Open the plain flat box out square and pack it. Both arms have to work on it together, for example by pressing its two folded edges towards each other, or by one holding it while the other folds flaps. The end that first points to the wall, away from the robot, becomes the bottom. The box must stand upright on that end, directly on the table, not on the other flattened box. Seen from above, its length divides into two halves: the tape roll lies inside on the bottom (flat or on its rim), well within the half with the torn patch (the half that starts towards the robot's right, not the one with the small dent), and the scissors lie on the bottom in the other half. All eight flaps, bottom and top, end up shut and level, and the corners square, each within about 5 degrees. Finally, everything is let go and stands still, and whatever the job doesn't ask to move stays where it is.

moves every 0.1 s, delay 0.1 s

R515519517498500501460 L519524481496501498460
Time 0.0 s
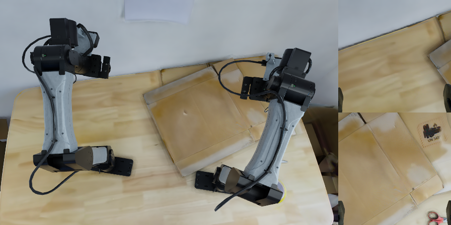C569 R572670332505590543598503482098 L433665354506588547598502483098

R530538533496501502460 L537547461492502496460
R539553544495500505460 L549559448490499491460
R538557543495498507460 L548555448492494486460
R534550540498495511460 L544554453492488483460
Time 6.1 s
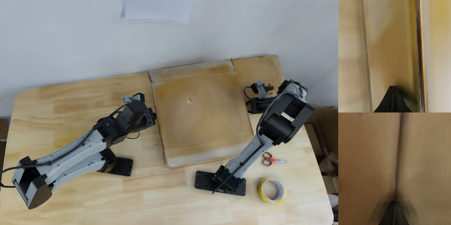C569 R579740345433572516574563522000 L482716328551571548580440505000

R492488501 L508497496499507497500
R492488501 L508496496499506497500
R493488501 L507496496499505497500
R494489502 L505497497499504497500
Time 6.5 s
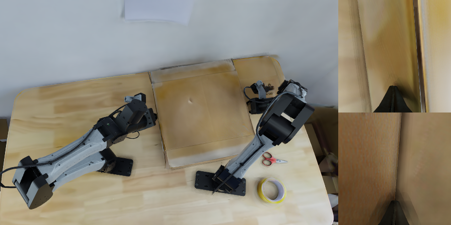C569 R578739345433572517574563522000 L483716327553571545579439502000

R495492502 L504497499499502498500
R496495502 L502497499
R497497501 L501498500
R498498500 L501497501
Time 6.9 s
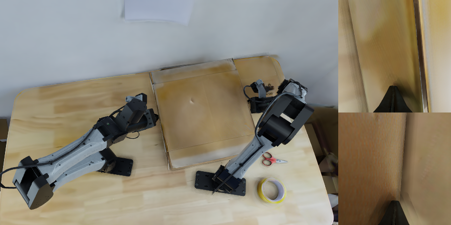C569 R577737346432572518574564523000 L484716326556571543578438501000

L501497501
L500497501
L500497501
L500497501
L500497501
L500497502
L500497502
L500497501
L501497501
L500497501
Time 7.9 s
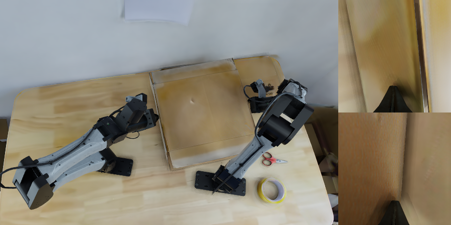C569 R577737346432571518573564523000 L484716326556571543578438501000

L500498502
hold
hold
hold
R502500501492510506500 L497500500492499497500
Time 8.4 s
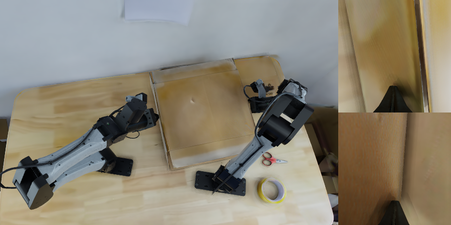C569 R577737346432571518573564523000 L484715327556571543578438501000

R505499501483519512500 L495500500482498494500
R508499503476527517500 L496500497475498491500
R514501507474531518500 L500500493472501488500
R517505507472533518500 L502500489470502486500
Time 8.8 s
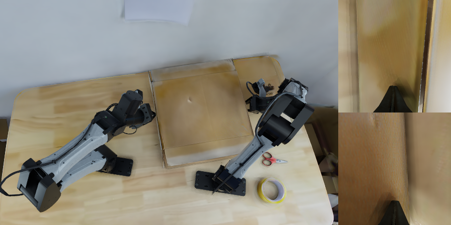C569 R574733344425563518563577494000 L481715329556576533574436520000

R519506506471533518500 L502499489470502486500
R519506505470533518500 L502500488470502486500
R519506505470533518500 L502500488470502486500
R517504504470533519500 L502501488471502486500
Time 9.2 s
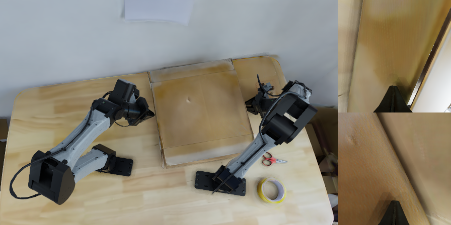C569 R574731345419553526538580454000 L480714328565576511565438544000

R516502503471534520500 L502502489471501485500
R513501500471534521500 L501504490472501485500
R511499497471535522500 L501506491472500484500
R511494497472534522500 L501508491472500484500
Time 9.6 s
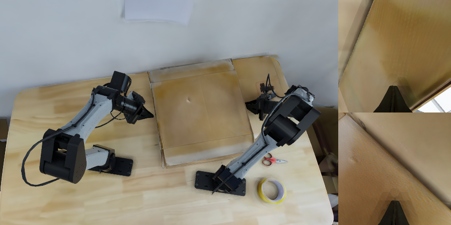C569 R574729345419544538501567426000 L479716327573567489557449564000

R511488496472535521500 L501509492473499484500
R510488494471535522500 L502511493473499484500
R509485493471535523500 L502512494474498484500
R510490495478525517500 L503507495483499487500
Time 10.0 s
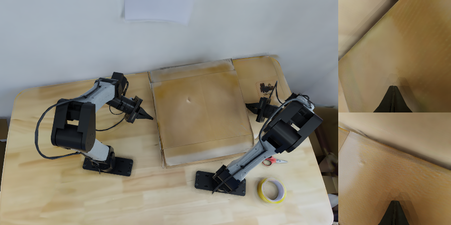C569 R573722344425539554462542418000 L478721326581552471550467580000

R511497498485515511500 L502501496493499490500
R512505499492508504500 L502496497499499493500
R512508499495505500500 L501497496498499495500
R512508498497503498500 L500498494497499497500
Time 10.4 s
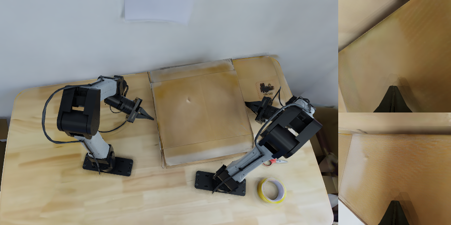C569 R572719344427537558449527418000 L479722327584545470547467582000

R512507498498502497500 L499499494497499497500
R510507498499501496500 L499500494497499498500
R507507499499500496500 L499502494
R504506499499499497500 L499503494
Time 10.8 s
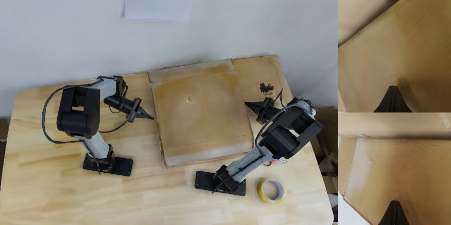C569 R575720344429538559447527420000 L479721327585543470546466582000

R502504499 L499503494
R502503500 L499502496
R502502501 L500501497
R502501501
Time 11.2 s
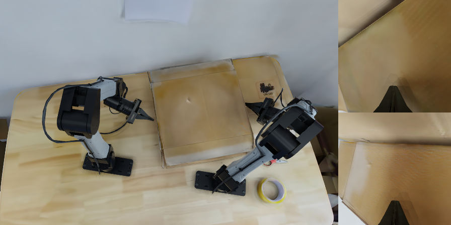C569 R575721344429540558448527419000 L479721326585542469546468583000

R502501501
R502501502
hold
hold
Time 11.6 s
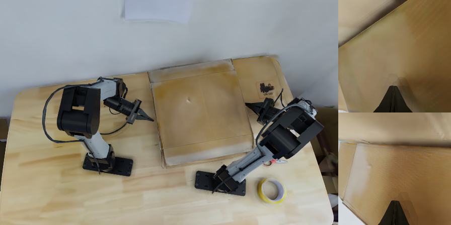C569 R576721344430540558448527419000 L479721325585542469546468583000

hold
hold
R489502497 L505501508
R477504493 L512502516
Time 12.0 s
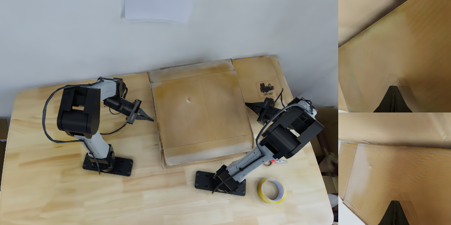C569 R576722344430541559449529419000 L479722326585542470546468583000

R469504490 L515502518
R468497490497501504500 L518499517
R476493494498501503500 L514497512
R478493494497501505500 L512496509
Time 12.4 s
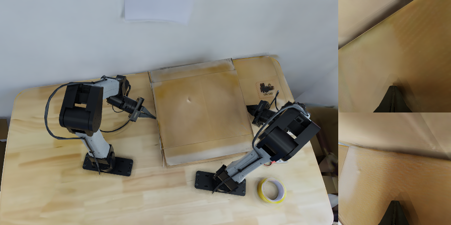C569 R572724343433542561449534421000 L481723329585544470545470584000

R476495493496499507500 L511494508
R475496493496498507500 L511493508503502498500
R475482494497498507500 L512478504504502498500
R474467496498497507500 L513464500505502498500
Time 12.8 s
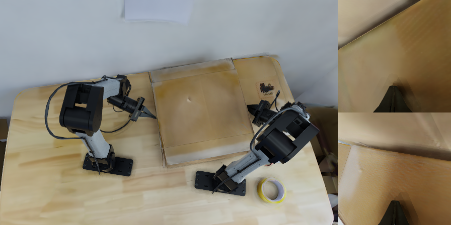C569 R572723343434542562448534421000 L482724329584545470545473585000

R475449497499497506500 L513444498507502497500
R477438501500496505500 L516427499507501494500
R477444502506494501500 L516431505512501493500
R476454501512491497500 L515440507516501493500
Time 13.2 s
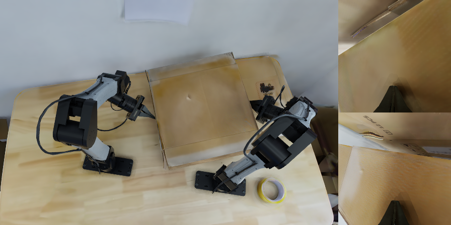C569 R572708343433543561449534421000 L482710326581551470548473583000

R473462499516489494500 L511449507518501493500
R471463499519487492500 L509450505518502493500
R469461499522486491500 L508450505519502493500
R468460499523485491500 L507450506521503494500
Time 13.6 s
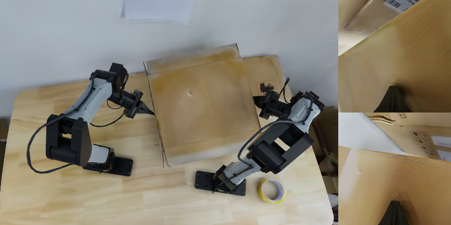C569 R571700343434542562460551424000 L480701326579558478549463579000

R467460499524485491500 L506451505521503494500
R466460500524485490500 L506452504521503494500
R466462499524485490500 L506455503521504493500
R467464499524485490500 L507457503522504493500
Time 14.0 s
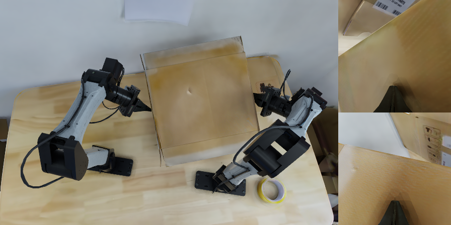C569 R569693343433540563478570432000 L478693326576564489551452571000

R467465498525485491500 L507459502522505493500
R467465498525486491500 L507459502522505493500
R468464498526486490500 L507458502523506494500
R467464498526486490500 L506459501523507494500
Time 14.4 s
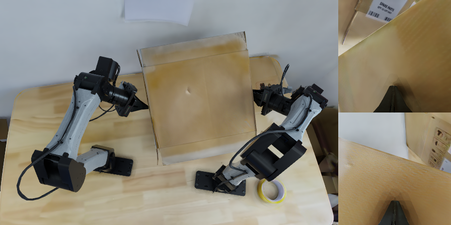C569 R567689343432538563496584446000 L476688326573568500553443563000

R467465499526485490500 L506461500523507494500
R467466499526485491500 L506463499523508494500
R467469499527486490500 L506466499524508495500
R467471497527486490500 L506468500524508495500
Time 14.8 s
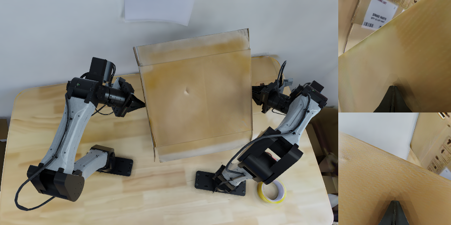C569 R565685344431536563515592464000 L474683326571570511556435551000

R466474496527486490500 L505470500524508496500
R465480495526486491500 L505474499523508496500
R463483494525487491500 L505477498523508497500
R462483493524487492500 L504481497522508497500
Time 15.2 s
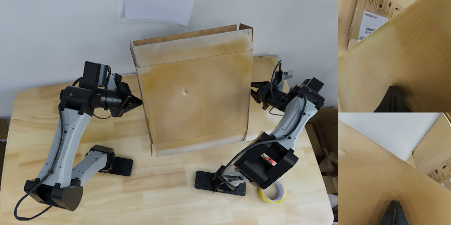C569 R563683346433534566536593489000 L472679327569568526558427536000

R461482491523486494500 L503486495520508498500
R461484491523485494500 L504488496520508498500
R462485491523485494500 L504488497520508499500
R461484491524484495500 L504488496519508499500
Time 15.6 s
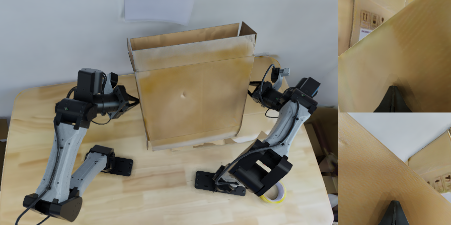C569 R561682346434533567552585510000 L469678327566564539561424521000

R461484490524484495500 L503489495519509499500
R461485489524484495500 L504492496519509500500
R461487488524484495500 L504493496520509500500
R461488487524484495500 L503494496520508501500
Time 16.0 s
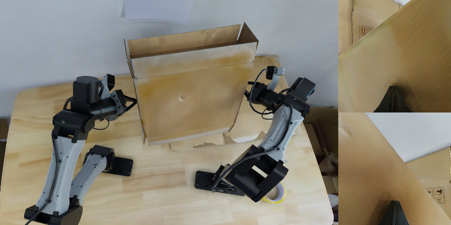C569 R559683348435532569565570530000 L467678327565558549564424506000

R462490487524483496500 L504497495520508501500
R462492486522483496500 L504498496519508501500
R464491485517484500500 L506497496514508501500
R466489485511485504500 L508494495509508500500
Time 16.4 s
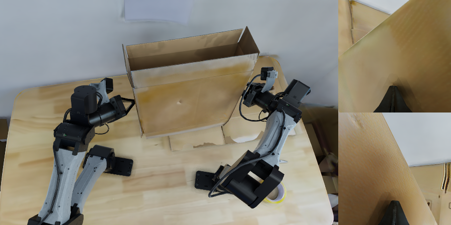C569 R558684348435529570572552545000 L465680327563552558567426494000

R467487485508487507500 L509492496507508499500
R468486486507487509500 L510491495506508498500
R468487485505488510500 L511491495505508498500
R468486486505488511500 L511491494504508498500
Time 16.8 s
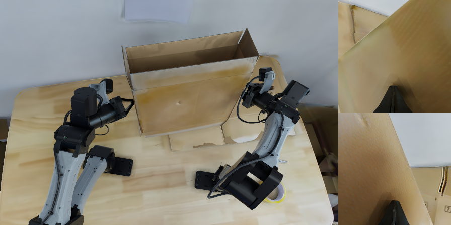C569 R557684348435529570573549547000 L465681327562552559568427492000

R468487486505488511500 L511491494504508498500
R468486485504488511500 L511490494504508497500
R468486485503488511500 L511490494504508497500
R468486485504488511500 L511490494504508497500
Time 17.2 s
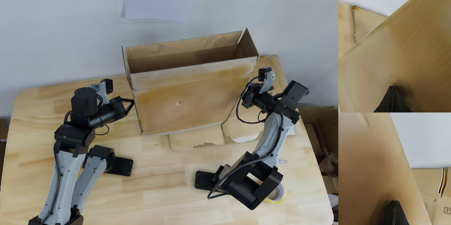C569 R557684349435529570574548548000 L465681327562552559568427492000

R469486486504488511500 L511490494504508497500
R468486485504488511500 L511490494504508497500
R468486485503488511500 L511490494504508497500
R467487493503485512500 L512491494504505497500
R466487503504482511500 L513493494504502497500
R466487511504480511500 L514494494503500496500
R465485513504479511500 L514495494502498495500
R466488506505481511500 L513501495501499495500
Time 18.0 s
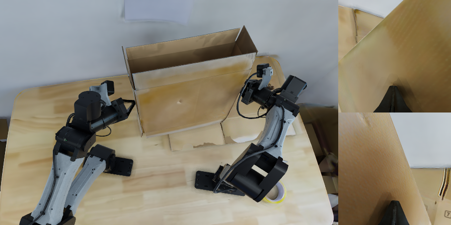C569 R557687354431530566570549552000 L466681327558551563570429493000

R466493499505483511500 L510506497501500495500
R466498494505485512500 L509510498500501496500
R467501494505485511500 L511511497500503496500
R472505476502487512500 L516509481501505496500
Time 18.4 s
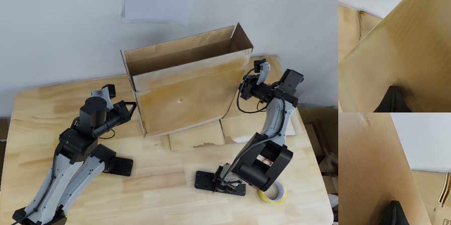C569 R556688358428528563568546557000 L466687327555552566570429497000

R476507462500488513500 L519503470502506495500
R477504464501489511500 L518498471501506494500
R472499479506488508500 L514494486499502493500
R469496489507488507500 L511491495499501492500
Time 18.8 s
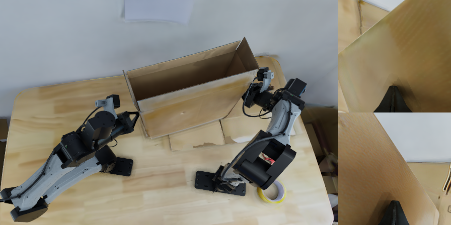C569 R558691350426527561566549557000 L468690320555552565572431493000

R478494493503490509500 L503489494499503492500
R485493496501491510500 L497488491499505493500
R492492500503492509500 L496486488500507493500
R494490502507494504500 L501486488501508495500
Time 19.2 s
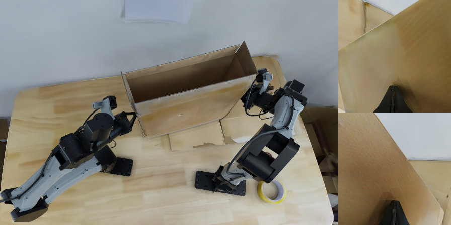C569 R556692348420524555558557558000 L466691319556551565569428498000

R500489504509497500500 L498484490503507497500
R503489503507498500500 L494485493504504498500
R505490503505499502500 L491482495506503498500
R506493504505499501500 L492482494506504499500
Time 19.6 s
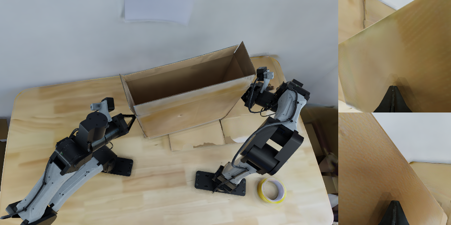C569 R556690350418522553556555563000 L464691317558552563567426498000

R508492504505500501500 L493482494506505499500
R508492503504500501500 L496482492507506499500
R507493503504500501500 L499481491508508499500
R504494502504500501500 L503481491508509500500
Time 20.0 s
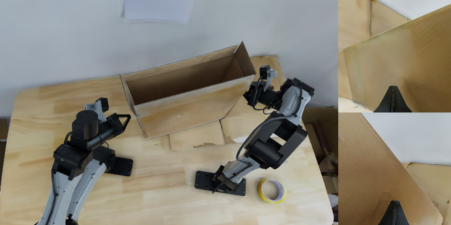C569 R559690351418521553555554564000 L460691317557553564567426502000

R501494501503501501500 L504481493509508500500
R500494501 L505484494508508501500
R500494500 L502486496506504501500
R499494500 L501486498506503501500
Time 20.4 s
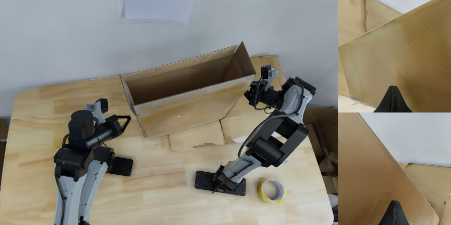C569 R560690351418521553556552565000 L461690316561550562566425497000

R499494500 L500487498506502501500
R499494500 L500490499504501502500
R499495499 L499496500
R499496499 L498498501
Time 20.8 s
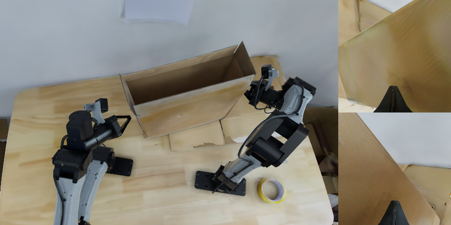C569 R560689351418520554555553564000 L462686314563548561566426490000

R499497498 L496500503500497500500
R499498498 L497500502
R499499499 L499499501
L503499498
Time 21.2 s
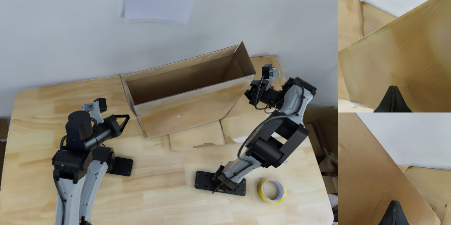C569 R560688351418519555555553564000 L460686316560548564567426493000

L503500498
L502501499
hold
hold
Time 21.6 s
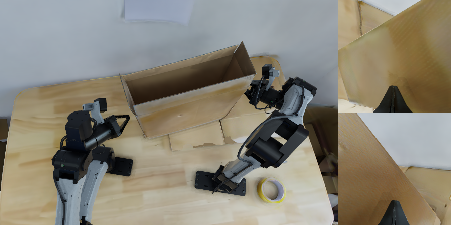C569 R560688351418519555555553564000 L461686315561547564567426492000

hold
hold
hold
R501483499502511493500 L491489505504504513500
R504465498505523486500 L482476509509508526500
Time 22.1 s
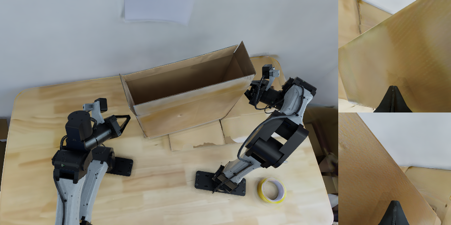C569 R561689353421520558561541568000 L460687315559551562568427494000

R500454491495530496500 L481453515519512533500
R500467492486533507500 L486442514527517535500
R504496498480528515500 L488432512532516535500
R508512504480522517500 L488429511533513535500
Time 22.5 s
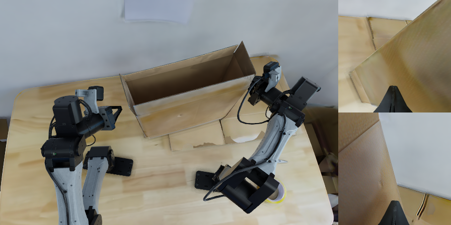C569 R560671349441522578581523554000 L455668319550555566585455473000

R510517507484514513500 L488429512532511531500
R508514507489509507500 L487432513531510527500
R505504505494505503500 L494448513524514520500
R503497504496504501500 L508461510518522514500
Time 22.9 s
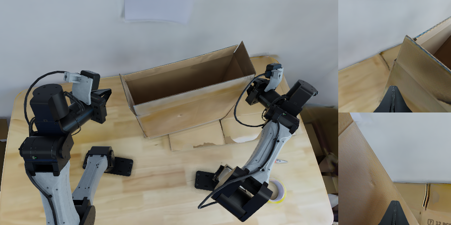C569 R561674349447525581582537543000 L451645324542547578590491457000

R501467503497503500500 L543473502512533509500
R500436502498502499500 L570477496509539507500
R502419504503502496500 L573485493505535510500
R503426505503502495500 L559493503503524514500
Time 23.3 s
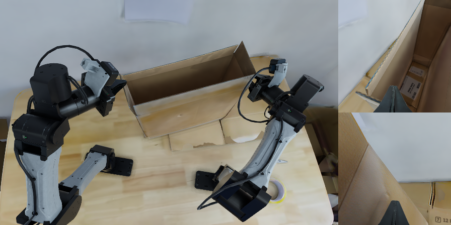C569 R560658348447526581582539541000 L471636322573544552556505417000

R504460506 L546500513502515516500
R505481508 L537505513501512517500
R505496507 L528510511500507515500
R505499507 L526513510499504513500
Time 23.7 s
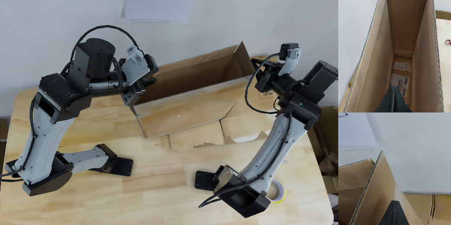C569 R560648348447526581582539541000 L488639327572560535537509408000

R505498507 L519522510498503512500
R505498507 L514530512497502512500
R505498507 L506522509499501509540
R505499507 L501514503500500506540
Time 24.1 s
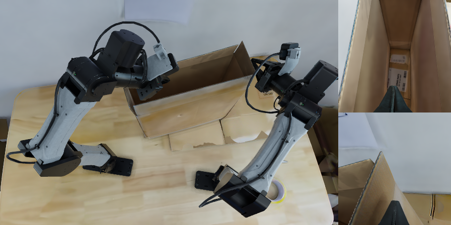C569 R560648348447526581583539541000 L495646331566569529532509406016

R504500505 L498508500500499503540
R503500503 L497506499500499502540
R501499501 L497506499500499502540
L497506499500499502531
